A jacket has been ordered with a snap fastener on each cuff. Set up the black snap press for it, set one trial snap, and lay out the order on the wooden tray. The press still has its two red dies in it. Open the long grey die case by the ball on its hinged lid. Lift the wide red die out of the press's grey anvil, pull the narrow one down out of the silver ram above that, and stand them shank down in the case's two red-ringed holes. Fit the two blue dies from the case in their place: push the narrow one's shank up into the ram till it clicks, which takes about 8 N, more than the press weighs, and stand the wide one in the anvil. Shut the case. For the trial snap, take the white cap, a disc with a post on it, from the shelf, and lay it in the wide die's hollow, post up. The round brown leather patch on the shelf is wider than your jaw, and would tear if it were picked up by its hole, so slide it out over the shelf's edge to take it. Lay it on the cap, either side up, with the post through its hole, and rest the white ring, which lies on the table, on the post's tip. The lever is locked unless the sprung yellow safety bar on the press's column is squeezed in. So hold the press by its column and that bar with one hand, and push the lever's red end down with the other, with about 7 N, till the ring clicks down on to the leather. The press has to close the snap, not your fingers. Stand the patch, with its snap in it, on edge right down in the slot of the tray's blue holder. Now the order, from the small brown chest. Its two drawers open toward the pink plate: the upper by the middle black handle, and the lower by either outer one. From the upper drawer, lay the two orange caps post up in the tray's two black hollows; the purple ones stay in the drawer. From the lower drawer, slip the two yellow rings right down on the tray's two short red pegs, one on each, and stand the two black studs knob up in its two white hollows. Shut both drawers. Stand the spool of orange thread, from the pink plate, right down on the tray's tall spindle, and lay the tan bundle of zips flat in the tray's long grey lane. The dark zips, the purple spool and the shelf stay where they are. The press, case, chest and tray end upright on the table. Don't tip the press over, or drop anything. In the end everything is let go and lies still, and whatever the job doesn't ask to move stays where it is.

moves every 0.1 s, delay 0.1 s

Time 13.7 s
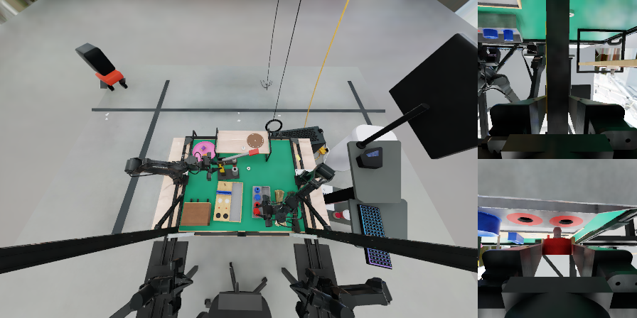C566 R528737258415552497503499400040 L472708329598519508492500600025

R504500497
R499499502
hold
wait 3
R499505499
R498511499
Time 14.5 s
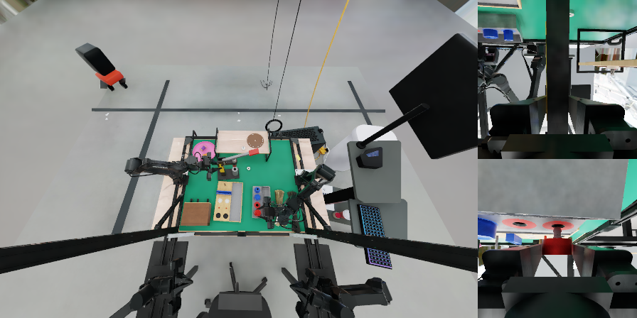C566 R529737257414552498503500400040 L472708329598519508492500600025

R499514500
R500513500
R500508500
R500503500
hold
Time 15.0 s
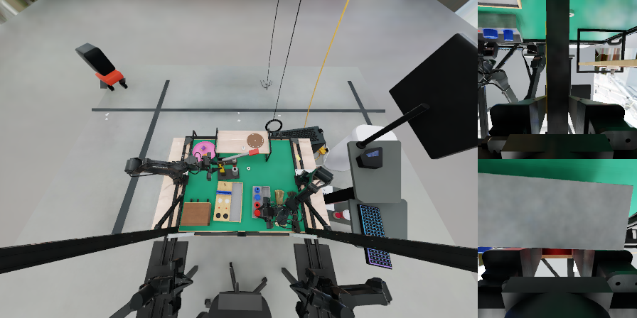C566 R529742257414551497502499400040 L472708329598519508492500600025

hold
R500501500500500500514
R500501500500500500507
R500501500500500500505
hold
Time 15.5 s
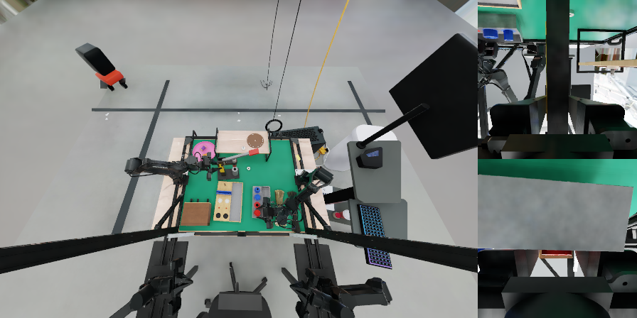C566 R529742257414551497502499400048 L472708329598519508492500600025

hold
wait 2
R502487503497502500500
R504474506493504500500
R494472518480511502500
R484478528469518503500
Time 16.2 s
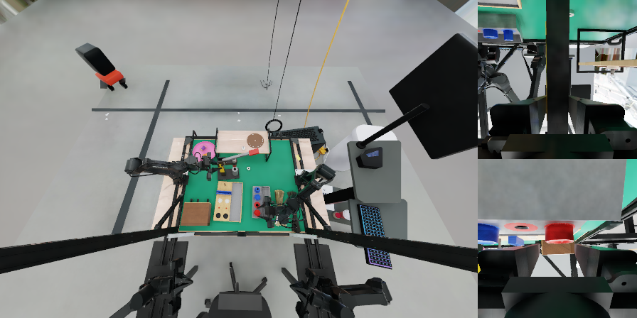C566 R529734260414550497496488401047 L472708329598519508492500600025

R480481535463521504500
R480481535463521505500
R482480536462519506500
R483480537462519506500
R485480537462518507500
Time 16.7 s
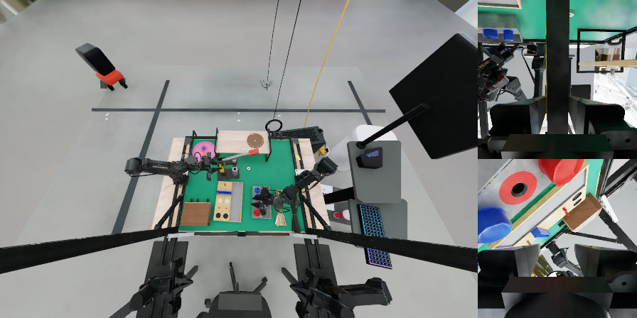C566 R519725278409541500468430436047 L472708329598519508492500600025

R486481536463518508500
R486482534462517509500
R485483534462516510500
R485484533461515511500
R486485532461514512500
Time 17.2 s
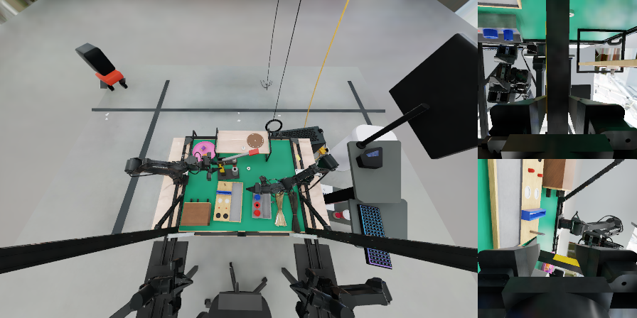C566 R512715295404527506473404504047 L472708329598519508492500600025

R486487532461513512500
R487488531461512512500
R487488531461510514500
R488490532461510515500
R488491532461508515500
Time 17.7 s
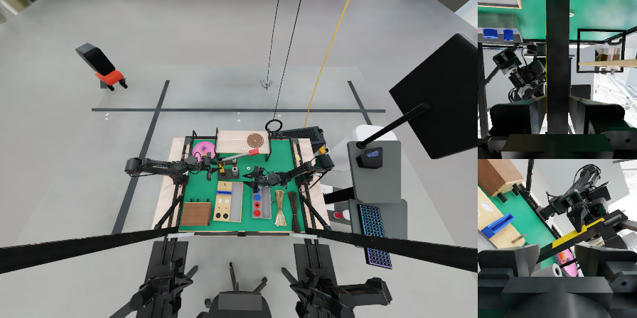C566 R505709311402511515502426567047 L472708329598519508492500600025

R489491531461507516500
R491493532461505517500
R492494533462505518500
R494495527468503515500
R495497521475501512500
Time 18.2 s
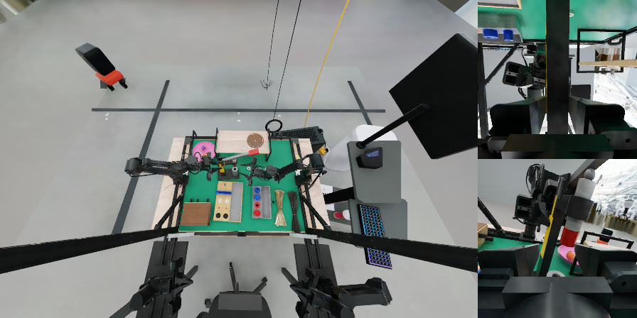C566 R501706325403496523523480595047 L472708329598519508492500600025

R498499511487501507500
R499499503496500503500
hold
hold
hold
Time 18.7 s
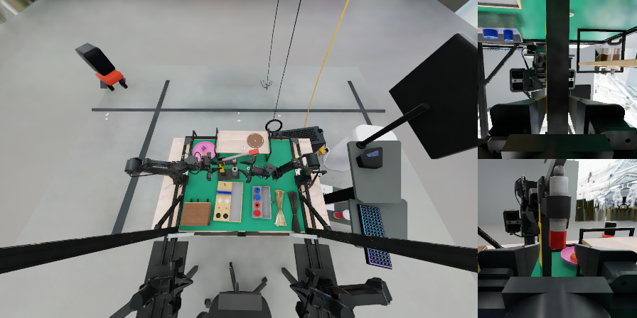C566 R500706329404492525525499597047 L472708329598519508492500600025

hold
R491500503500500500490
R481499505500500500490
R478498507500500500494
R480499506
R489500503
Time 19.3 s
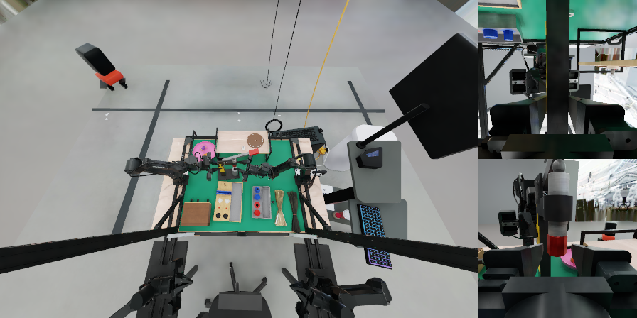C566 R492705332404492525525499597038 L472708329598519508492500600025

R496500500
hold
hold
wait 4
R500500501500500500475
R500500500500500500475
